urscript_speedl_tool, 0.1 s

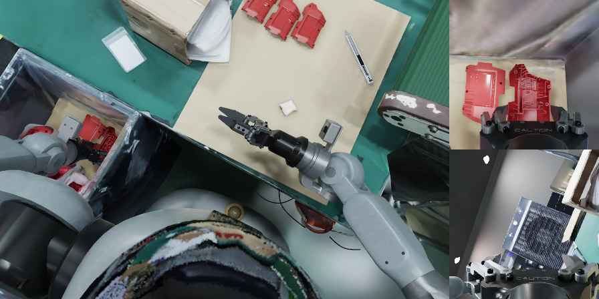R -11 798 212, -89 -19 42, 0 91 42, 100. L -367 1207 200, 20 96 18, 87 -9 -48, 70. Camera 993, 0 99 17, 100 0 0

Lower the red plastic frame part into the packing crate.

speedl(in_tool([0.000, 0.000, 0.000, 0.00, 0.00, 0.00]), a=5) # right
rq_move(0) # right
speedl(in_tool([-0.003, -0.006, 0.023, 0.00, 0.00, 0.00]), a=5) # left
rq_move(182) # left
